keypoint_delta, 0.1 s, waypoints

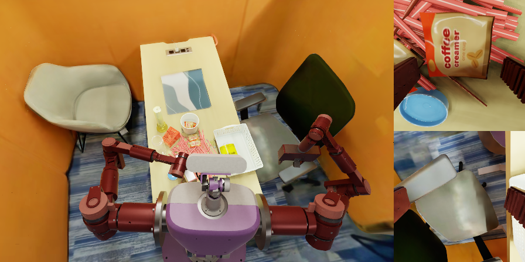R 470 1059 389, 2 100 -2, -100 3 5, 92. L -57 1198 360, 1 100 0, 46 0 -89, 79. Camera 1225, 0 88 47, 100 0 0

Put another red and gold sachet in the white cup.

R500500500501499500501500500 L499500500500500504504500496
